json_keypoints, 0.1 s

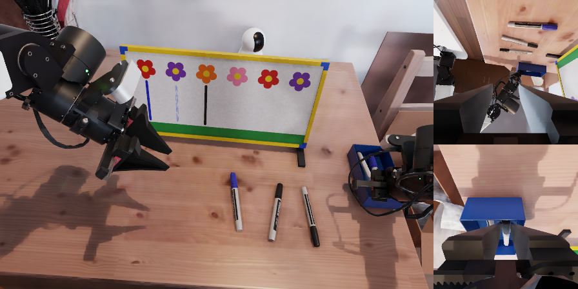R 365 -349 43, 47 0 -88, 2 100 1, 14. L 284 78 217, -4 -76 -65, 99 5 -12, 33. Camera 2 -11 586, 65 1 -76, 5 -100 3
{"right": {"points": [307.8, -349.0, 148.1, 364.5, -365.9, 42.3, 365.0, -331.5, 42.7]}, "left": {"points": [289.3, 169.4, 295.2, 310.6, 79.5, 214.1, 257.9, 77.0, 220.5]}}

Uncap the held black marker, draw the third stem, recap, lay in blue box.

{"right": {"points": [304.6, -349.9, 142.2, 367.1, -361.3, 40.0, 367.5, -341.3, 40.0]}, "left": {"points": [289.3, 169.5, 295.2, 310.8, 79.7, 214.0, 257.4, 77.2, 220.5]}}
